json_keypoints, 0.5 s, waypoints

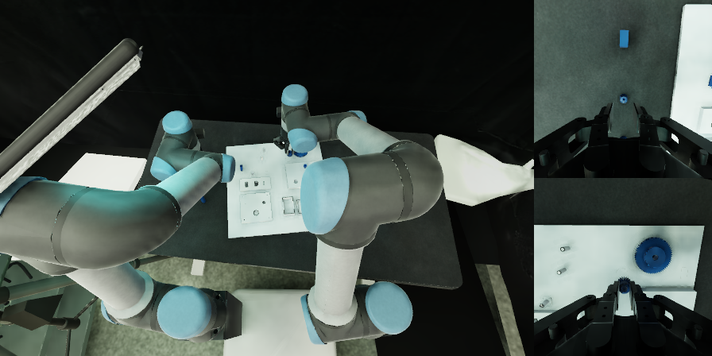R 556 -49 78, -1 -1 -100, 7 -100 0, 14. L 476 288 70, -1 0 -100, 6 -100 0, 27. Camera -37 35 1001, 46 1 -89, -2 -100 -2
{"right": {"points": [557.5, -48.6, 197.7, 554.8, -32.4, 77.6, 557.1, -66.1, 77.7]}, "left": {"points": [477.0, 289.0, 189.8, 477.5, 265.0, 69.9, 474.5, 312.0, 69.7]}}

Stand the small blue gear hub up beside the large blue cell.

{"right": {"points": [528.2, -240.4, 192.5, 526.6, -230.8, 72.5, 528.0, -251.2, 72.6]}, "left": {"points": [477.2, 289.2, 190.4, 477.9, 265.0, 70.5, 474.9, 312.1, 70.2]}}
